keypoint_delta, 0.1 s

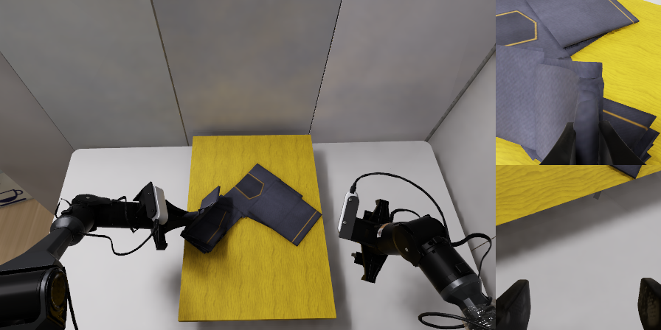R 245 734 262, -11 94 31, 27 -27 92, 61. L -143 761 327, 85 51 16, 28 -19 -94, 12. Camera 941, 0 85 53, 100 0 0

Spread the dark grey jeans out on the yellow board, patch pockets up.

R482511537519500487485509481 L491520495506479532508481507
